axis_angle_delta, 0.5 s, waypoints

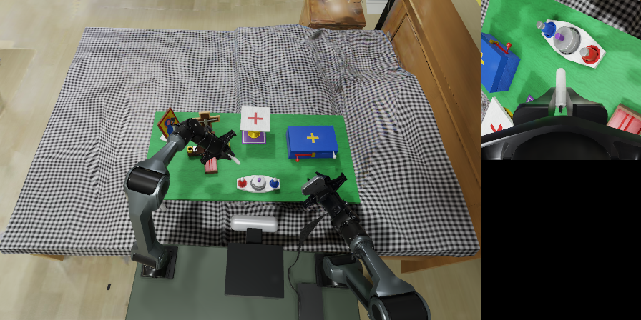R 287 -230 457, 83 19 -53, -47 75 -47, 29. L 377 70 421, 4 -59 -80, -50 68 -53, 12. Camera -138 21 1347, 47 1 -88, 5 -100 2

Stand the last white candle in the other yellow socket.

right position: -0.7 -6.1 -0.1; rotation: 0.23 0.41 -0.88 22.8; gripper: 2.9
left position: 3.4 6.4 -0.4; rotation: 0.66 -0.66 -0.36 25.5; gripper: 0.6
